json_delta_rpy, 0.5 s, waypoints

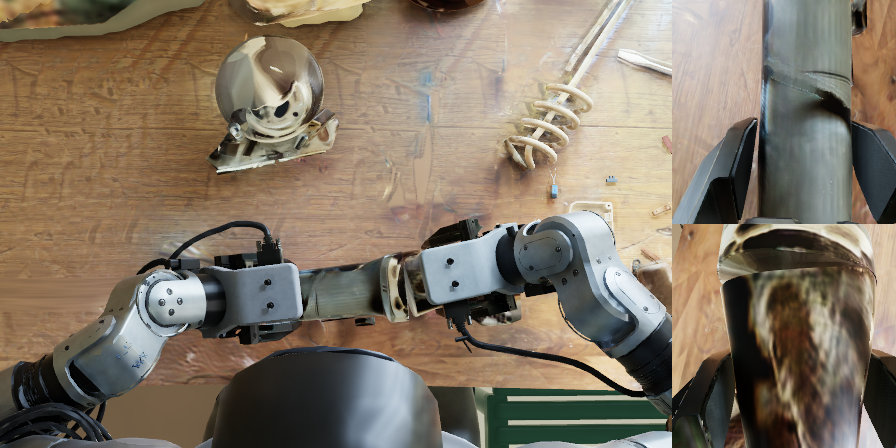R 167 -99 57, -13 55 -83, 98 21 -2, 59. L 146 51 61, 6 -66 -75, -99 -11 1, 51. Camera 135 11 865, 11 -1 -99, 2 -100 1

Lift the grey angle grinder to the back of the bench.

{"right": {"position": {"x": 23.7, "y": 182.9, "z": 15.6}, "rotation": {"roll": 0.0, "pitch": -0.1, "yaw": 6.8}, "grip": 0.22}, "left": {"position": {"x": 6.6, "y": 181.0, "z": 15.0}, "rotation": {"roll": -0.4, "pitch": -0.8, "yaw": 6.8}, "grip": 0.13}}
